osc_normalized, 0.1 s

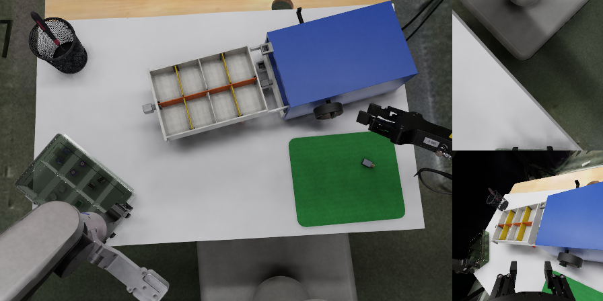R 355 -100 203, 52 74 -42, 41 -65 -64, 39. L 208 357 42, 6 -5 -100, -75 66 -7, 40. Camera 204 146 816, 17 -1 -98, -6 -100 0

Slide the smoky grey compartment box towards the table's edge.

[0.000, 0.000, 0.000, 0.000, 0.000, 0.000, -0.18, -0.011, -0.019, 0.000, 0.002, -0.002, 0.099, 0.20]
